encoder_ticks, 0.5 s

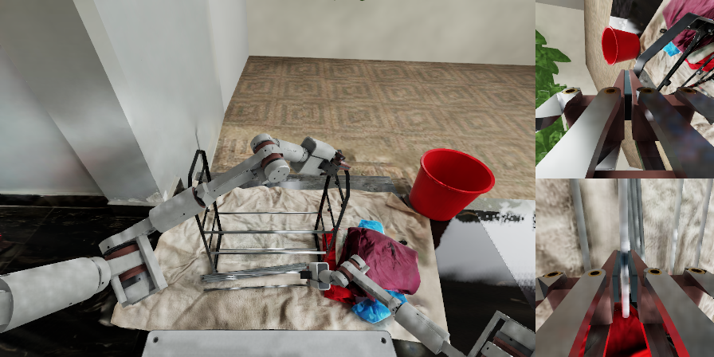R joints 123 -79 -143 -56 25 44 -54, 568 -147 57, 46 18 -87, 88 2 47, 8. L joints -130 -104 151 -83 -21 56 81, 653 -216 560, 40 -73 -55, -26 49 -83, 0. Torso joints 106. Base. Camera 113 1 1051, 71 0 -71, 0 -100 0
3449,1151,416,1415,2329,2550,1436,8,573,863,3764,1108,1808,2687,2965,0,106,0,0,2048

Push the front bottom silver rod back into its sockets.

3452,1133,414,1443,2333,2526,1429,0,567,861,3765,1115,1801,2702,2963,0,106,0,0,2048
